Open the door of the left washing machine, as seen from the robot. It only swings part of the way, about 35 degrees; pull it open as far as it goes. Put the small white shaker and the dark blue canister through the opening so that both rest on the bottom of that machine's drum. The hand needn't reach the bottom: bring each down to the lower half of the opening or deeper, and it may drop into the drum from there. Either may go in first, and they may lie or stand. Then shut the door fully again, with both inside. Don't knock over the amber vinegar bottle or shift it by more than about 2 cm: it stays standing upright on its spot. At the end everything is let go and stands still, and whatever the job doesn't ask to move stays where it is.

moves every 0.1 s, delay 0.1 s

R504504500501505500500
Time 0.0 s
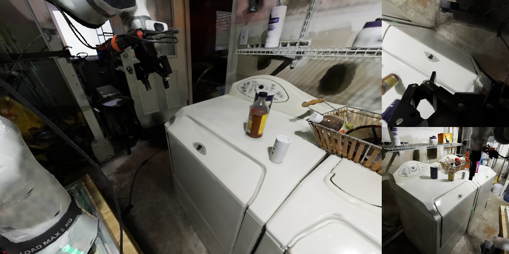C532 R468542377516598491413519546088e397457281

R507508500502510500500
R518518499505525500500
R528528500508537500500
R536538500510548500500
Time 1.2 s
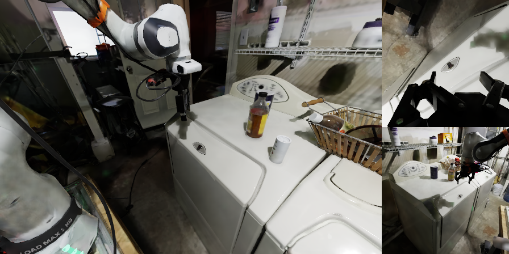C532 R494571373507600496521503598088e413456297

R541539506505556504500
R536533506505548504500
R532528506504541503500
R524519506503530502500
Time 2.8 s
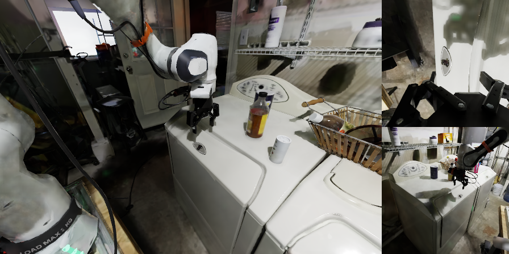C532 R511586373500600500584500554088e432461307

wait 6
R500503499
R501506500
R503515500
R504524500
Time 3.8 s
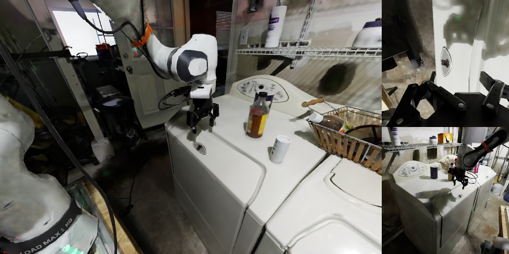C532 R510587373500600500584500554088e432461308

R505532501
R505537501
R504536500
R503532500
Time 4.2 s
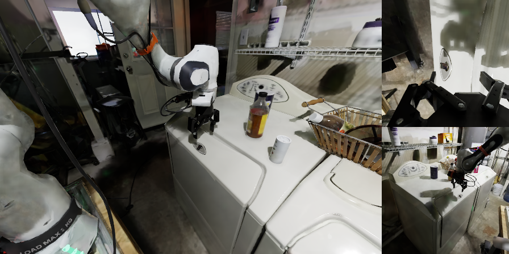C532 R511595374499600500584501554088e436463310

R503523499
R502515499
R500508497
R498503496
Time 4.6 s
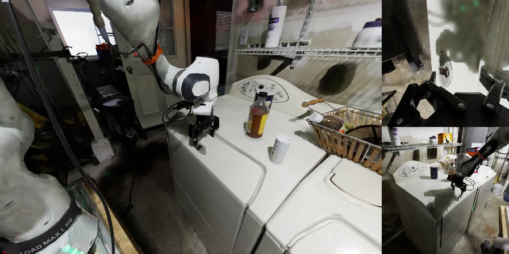C532 R511602374498600501584501554088e440465312

R496501494
R494501492
R492501489499501498500
R489500487499503498500
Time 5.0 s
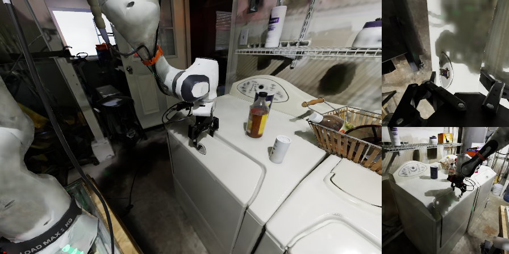C532 R511603374498600500584502554088e441465313

R485498483499505497500
R481496480500507497500
R474494476500510497500
R468494471499512498500
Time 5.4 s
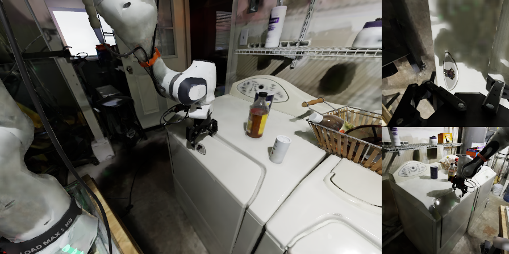C532 R508604371498600501588501548088e439465312

R459493466499515498500
R453493464499517499500
R448493465500518499500
R446493466500518499500
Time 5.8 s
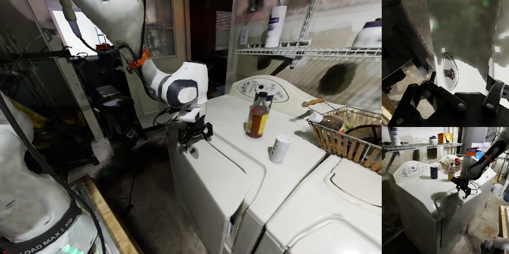C532 R500604365499600500594501534088e433462308

R445493470500518498500
R446493473500517498500
R450493478501516498500
R453493482501514498500
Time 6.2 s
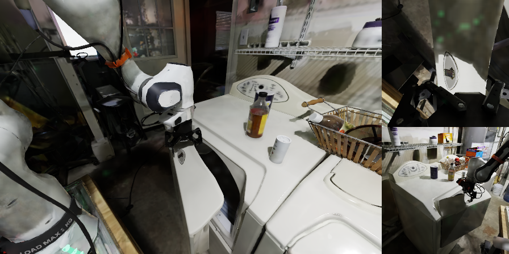C532 R487604358498600499599502516088e425458303

R460493486501512498500
R465494489501510497500
R471495491501508497500
R476496492501507497500
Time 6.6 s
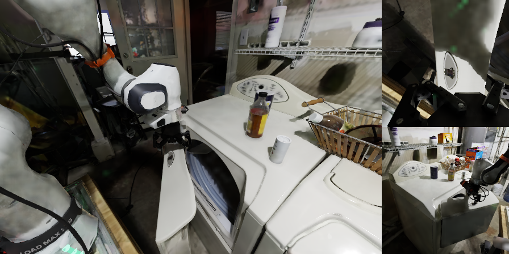C532 R477603355498600499600502503088e417457299

R480496493501505498500
R483496494501504498500
R485496495500503498500
R487497495500503498500
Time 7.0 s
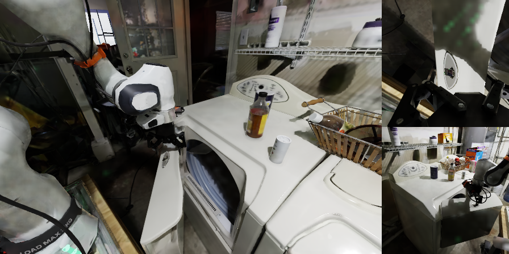C532 R473603354498600500600502498088e414456297

R489497496500502498500
R490497496
R492497496
R493497496
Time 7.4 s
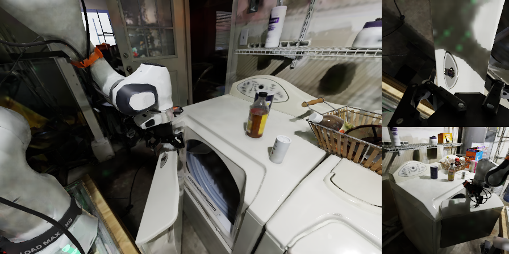C532 R472603354498600500600502495088e412456297

R493497496
R493498496
R494498497
R496498497
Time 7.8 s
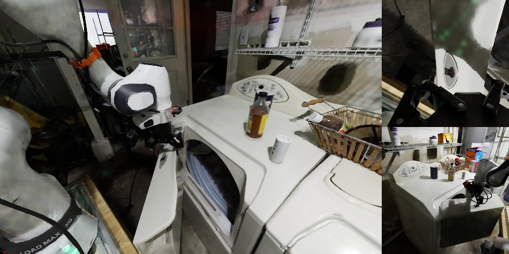C532 R471603353499600500600501495088e412456296

R499498498
hold
R500500500
hold
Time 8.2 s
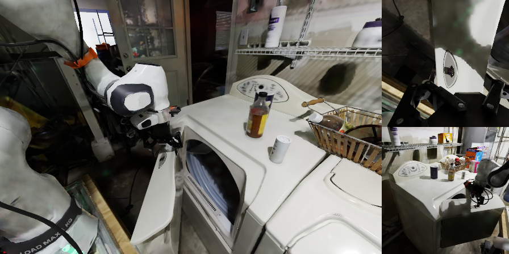C532 R470602353500600500600500495088e410456295

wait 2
R504498500
R509497501500498500500
R510491500
R510487500
R516474498
R521463495501498502500
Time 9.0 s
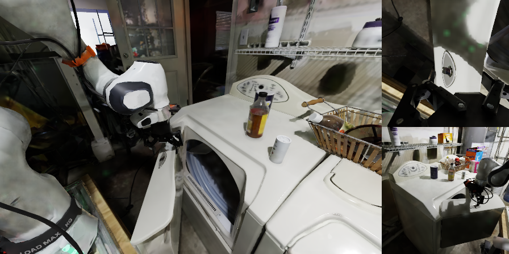C532 R471600354501600501600499495089e408456294

R535453492503499501500
R547448489505499501500
R560448486507499501500
R568450484509499502500
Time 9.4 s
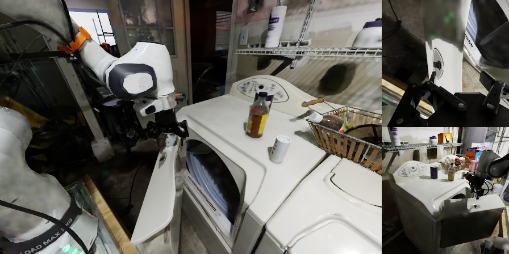C532 R479588353503600505600497494088e402456288

R575456482510499502500
R580462480510499503500
R584469479510499503500
R587476479511499503500
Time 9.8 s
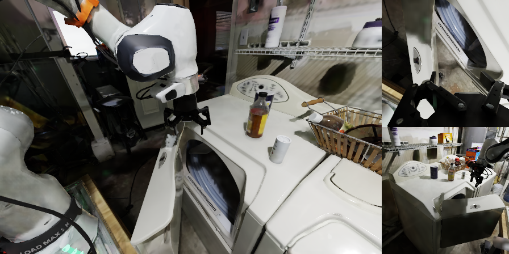C532 R499573348505599516600496491088e403456285

R586484480510498503500
R585490480509498503500
R582495480508498502500
R580498480508498502500
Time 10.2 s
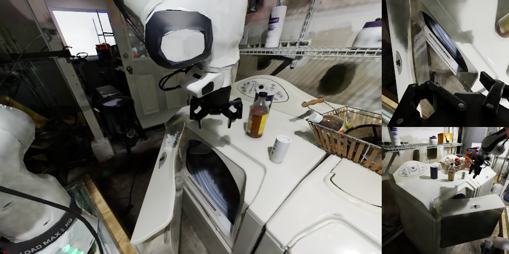C532 R520564343506595529599497489088e412456287

R580501478509498502500
R580504476509498502500
R582508473510498501500
R582511472510498500500
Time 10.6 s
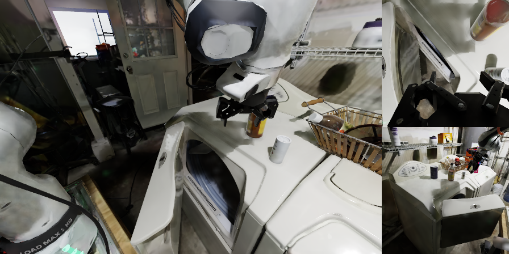C532 R538560339506591541599499487088e425457292

R578516472510497500500
R574520472509497500500
R564523475507497500500
R555524477506497500500
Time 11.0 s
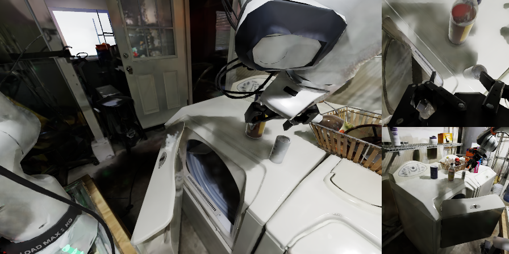C532 R557561334508585552599500486088e439462296

R542521480504497500500
R533518483502496500500
R524514485501496500500
R518512487500497500500
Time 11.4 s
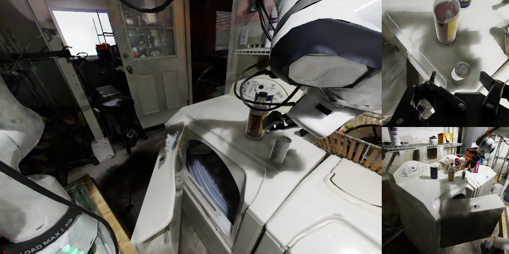C532 R566564332508582557599501486088e449466298

R513512487499497500500
R511512487498497500500
R510513487498497500500
R509513486498497500500
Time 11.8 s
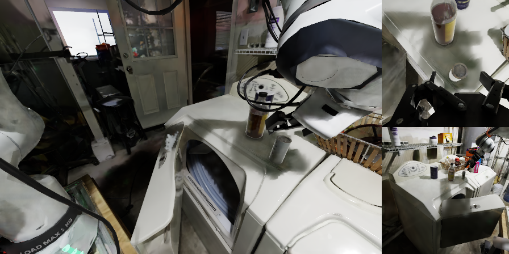C532 R568563332508581558599501486088e451467298

R508513487
R506511490
R504506495
R502502499
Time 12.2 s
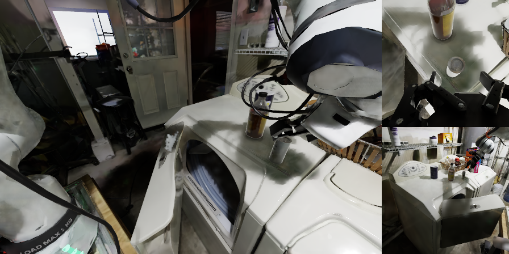C532 R570567328506582557599501488088e453469299

R500498501
R498497501
R497497501
R497498500
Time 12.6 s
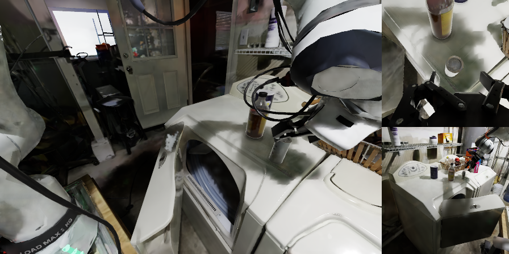C532 R571567328506582557599500489088e455470299

R497499500
R497499500
R497499500
R497499500
R497499500
R497502501
R497505502
R498513507
R500520510
R503527515
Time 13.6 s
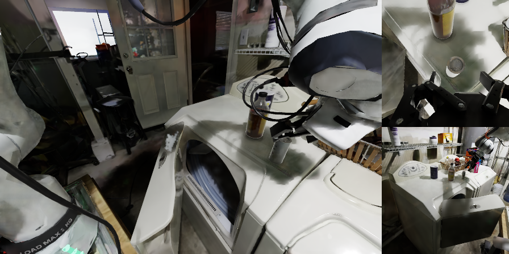C532 R570568329505582557599501489088e455470299

R506532518
R509532518
R511531517
R511524512500502497500
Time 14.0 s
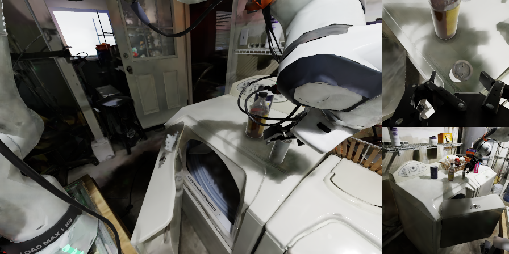C532 R568574334504582557599503490088e456471301

R511518508501502497500
R510512505501502497500
R510508503501501497500
R509507502500501497500
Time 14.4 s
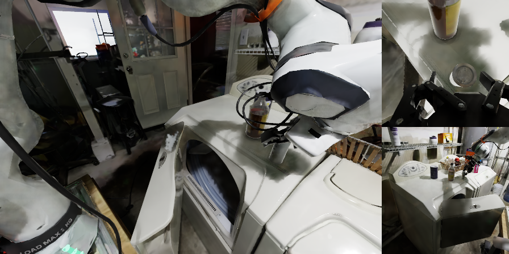C532 R569578336504582557599503489088e458473302

R509506502500501497500
R509506502500501497500
R509506502500501497500
R508506502
R506505501
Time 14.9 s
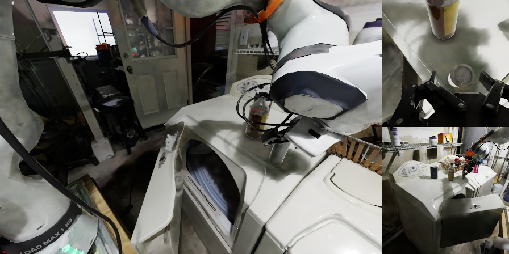C532 R570579336505582556599501489088e458473302

R504503500
R503501499
R502498499
R502498500
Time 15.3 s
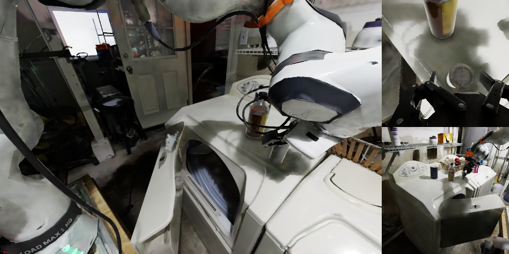C532 R571580336506582556599500489088e459474303

R501498500
hold
hold
hold
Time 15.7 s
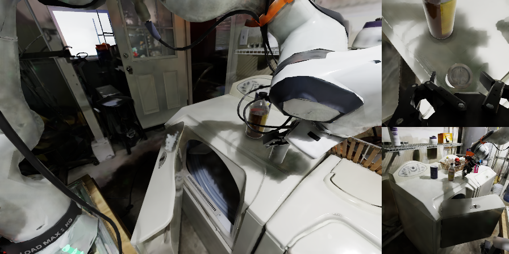C532 R571580336507582557599500489088e459474303

hold
R499500500500500501460
R499500500500500501460
R499500500500500501460
R499500500500500501460
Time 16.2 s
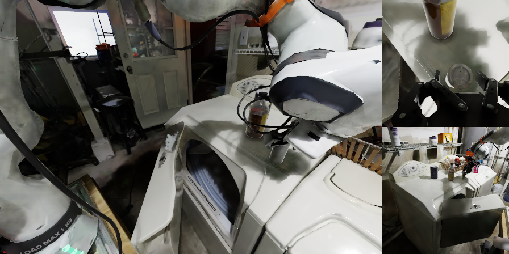C532 R571580336507582557599500489070e459474303

R499500500500500501460
R499500500500500501460
R499500500500500501460
R500500500500500501460
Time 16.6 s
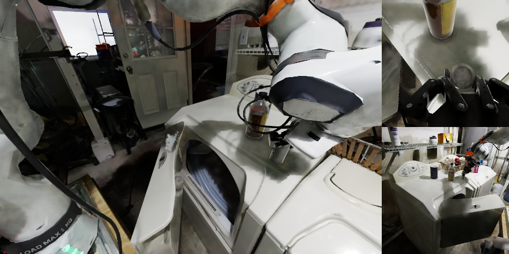C532 R571580336507582557599500489042e459474303

R499500500500500501460
R499500500500500500460
hold
hold
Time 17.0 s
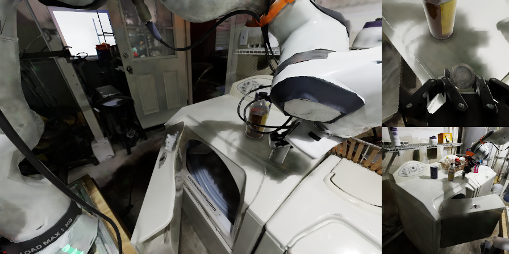C532 R571580336506582557599500489042e459474302

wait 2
R498495500
R497490500
R487480500501501500490
R477471500
R455468500502502500490
R434470499503503500490
R417484499505503501490
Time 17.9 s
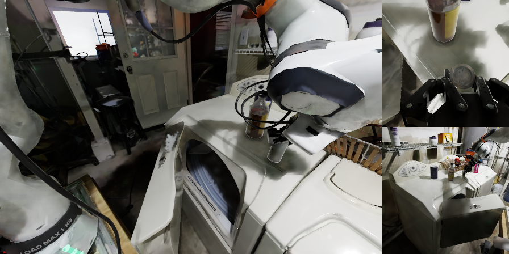C532 R567575337506581558599500489042e455471301

R409497499506504501490
R410514500507504500490
R414527501508504499490
R423541503509504500490
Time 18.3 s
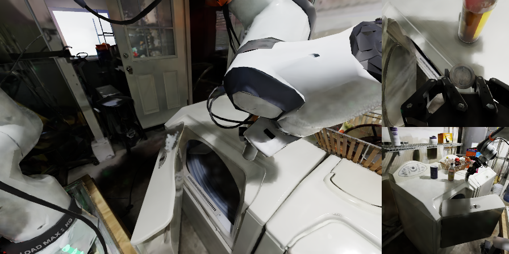C532 R545576338504577563599506486042e441463297

R431550503509504500490
R444558504508503500490
R455563504507503500490
R469566505506502500490
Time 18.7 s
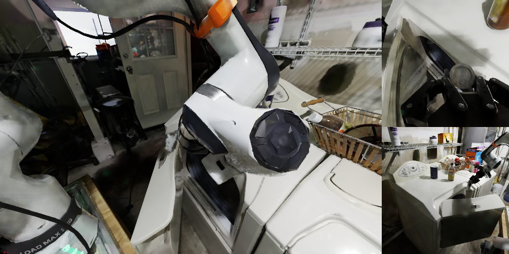C532 R526590340504569572598511483042e439462296

R478569506505502501490
R486570508505501501490
R492569510505501501490
R499568512504501499490
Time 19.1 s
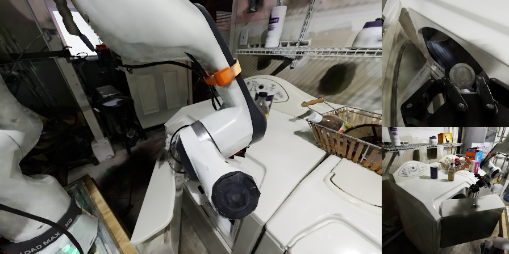C532 R518609342504565576597515482042e450468301

R503567514503501498490
R505566518502502496490
R506564522502502495490
R506562527502503493490
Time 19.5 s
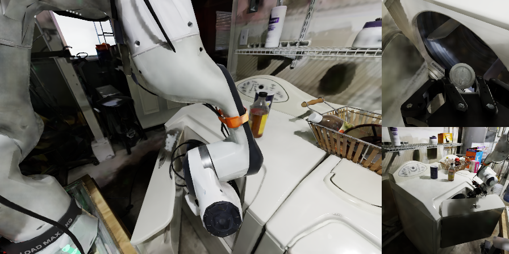C532 R517628347506562578597515480042e464479307

R506559531502503491490
R507555536502503489490
R507552539503503488490
R508548543504503487490
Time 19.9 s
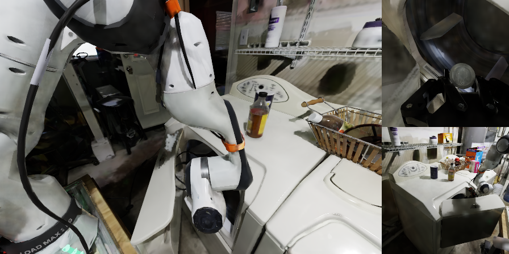C532 R518644358514558580597509476042e474493313

R508546545505503486490
R509544547507503485490
R510543548508502485490
R512542548509502485490
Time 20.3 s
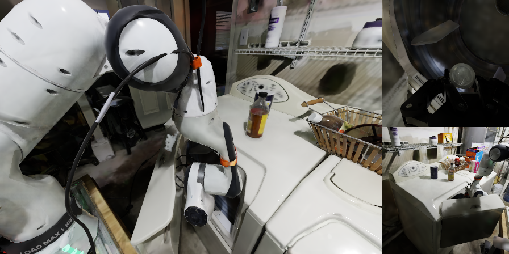C532 R521655373525548584596499472042e480507318

R514542548510502486490
R515539544509502487490
R514537540508502488490
R512532533507501490490
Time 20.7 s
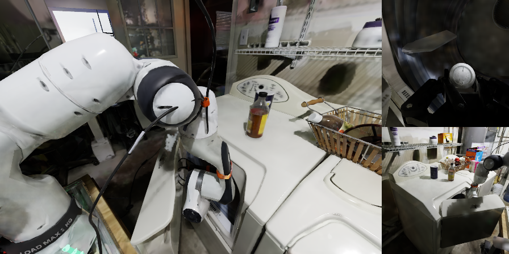C532 R525664387532534588595491469042e483524321

R510527528506501491490
R508521520503500493490
R505516514502500495490
R502511508500500496490
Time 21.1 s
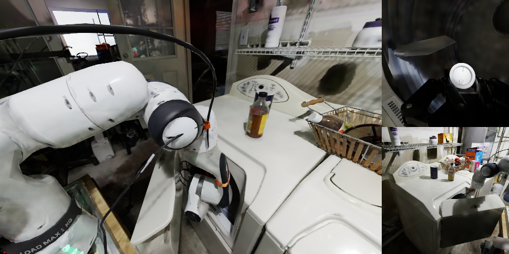C532 R528670395535524590593487467042e484536322

R500508505499500497490
R498506502498500498540
R497505501497500498540
R496505501497500498540
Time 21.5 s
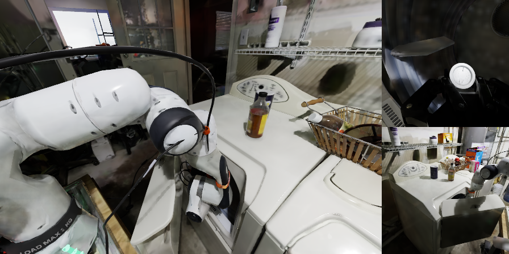C532 R529671397536522591593486466046e484540322

R495505500497500499539
R495505500497499499529
R495505499497499500520
R496504498498500500510
